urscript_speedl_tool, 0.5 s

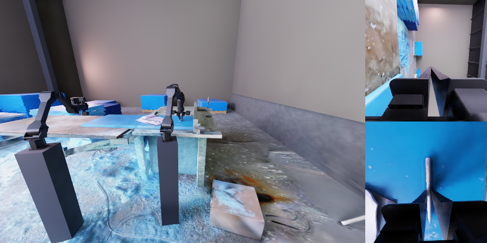R -17 337 1238, 3 99 15, 98 0 -21, 7. L -1015 206 1341, -16 -3 99, 0 -100 -3, 0. Camera 378, 0 28 96, 100 0 0

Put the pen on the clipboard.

speedl(in_tool([0.009, -0.002, -0.051, 0.00, 0.01, 0.00]), a=5) # right
rq_move(245) # right
speedl(in_tool([0.000, 0.000, 0.000, 0.00, 0.00, 0.00]), a=5) # left
rq_move(255) # left
